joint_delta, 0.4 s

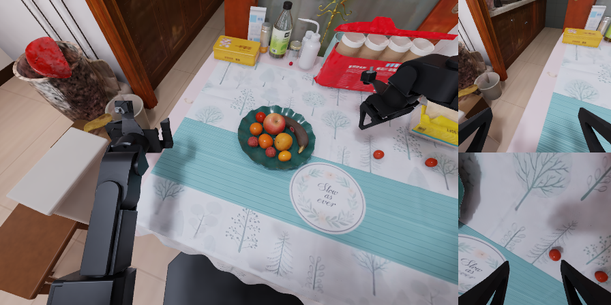R joints -61 54 83 -77 -77 -3 71, 574 -379 117, 1 -2 -100, 35 -94 2, 58. L joints -4 -6 1 106 6 0 -32, 559 235 140, 94 0 -34, 0 -100 0, 99. Torso joints 49. Base. Camera 217 23 568, 50 0 -87, 0 -100 0

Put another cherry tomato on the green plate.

R531568502515494581449501 L500500500500500500500499 B500500499
